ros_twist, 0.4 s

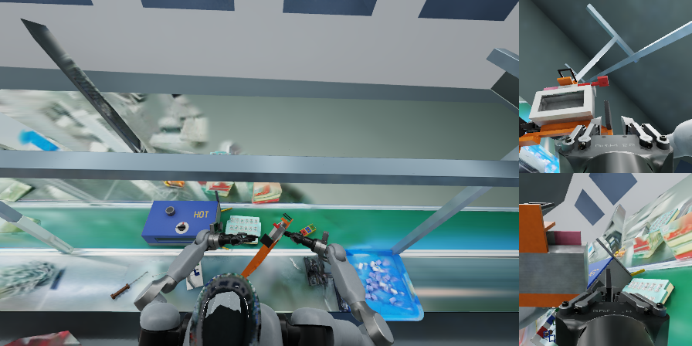R 487 -209 225, 46 88 -13, 59 -41 -69, 8. L 393 -55 341, -13 -91 39, -69 36 63, 32. Camera -62 -48 1348, 66 -2 -75, 0 -100 3

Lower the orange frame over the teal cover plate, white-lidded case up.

right_twist: {linear: {x: 0.043, y: 0.039, z: 0.023}, angular: {x: 0.03, y: -0.19, z: 0.11}}
right_gripper: {position: 0.000}
left_twist: {linear: {x: 0.000, y: -0.002, z: 0.001}, angular: {x: 0.00, y: 0.00, z: 0.00}}
left_gripper: {position: 0.032}
